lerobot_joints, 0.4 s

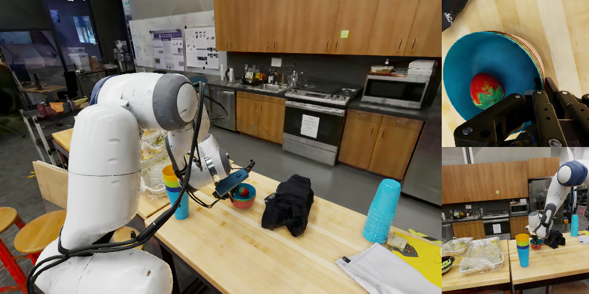R joints 14 22 -6 -129 -38 164 -18, 586 83 51, 29 -16 -94, -83 46 -33, 8. Camera -103 -337 706, 74 50 -45, 53 -84 -6
{"j1.pos": 14.2, "j2.pos": 21.6, "j3.pos": -6.4, "j4.pos": -129.3, "j5.pos": -37.8, "j6.pos": 164.2, "j7.pos": -17.6, "grip.pos": 10}

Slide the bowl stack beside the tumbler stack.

{"j1.pos": 14.4, "j2.pos": 23.7, "j3.pos": -6.5, "j4.pos": -127.3, "j5.pos": -37.6, "j6.pos": 164.1, "j7.pos": -17.1, "grip.pos": 0}
